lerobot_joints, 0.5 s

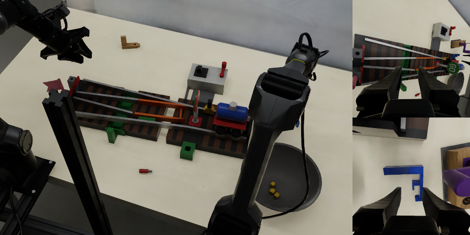R joints -7 124 -92 3 61 -107, 432 -307 76, 4 2 -100, 97 22 4, 35. L joints 13 76 -53 -37 60 9, 291 247 207, 40 -43 -81, 28 -78 56, 28. Camera -360 -317 960, 57 25 -78, 40 -92 0
{"right_j1.pos": -7.3, "right_j2.pos": 123.7, "right_j3.pos": -92.0, "right_j4.pos": 3.0, "right_j5.pos": 61.2, "right_j6.pos": -107.3, "right_grip.pos": 35, "left_j1.pos": 12.7, "left_j2.pos": 76.4, "left_j3.pos": -53.5, "left_j4.pos": -37.2, "left_j5.pos": 60.0, "left_j6.pos": 8.5, "left_grip.pos": 28}

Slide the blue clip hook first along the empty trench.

{"right_j1.pos": -7.5, "right_j2.pos": 129.4, "right_j3.pos": -97.4, "right_j4.pos": 1.7, "right_j5.pos": 62.2, "right_j6.pos": -109.4, "right_grip.pos": 35, "left_j1.pos": 12.7, "left_j2.pos": 76.4, "left_j3.pos": -53.5, "left_j4.pos": -37.2, "left_j5.pos": 60.0, "left_j6.pos": 8.5, "left_grip.pos": 28}
